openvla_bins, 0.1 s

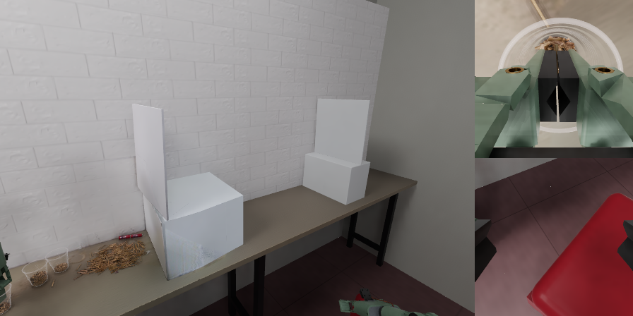R 431 535 835, 0 41 91, 100 -2 1, 75. L -682 394 642, 0 96 29, 100 -1 1, 1. Base. Camera 609, 0 -96 -29

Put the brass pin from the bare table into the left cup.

128 128 128 128 128 128 255 128 128 128 128 128 128 37 128 128 128
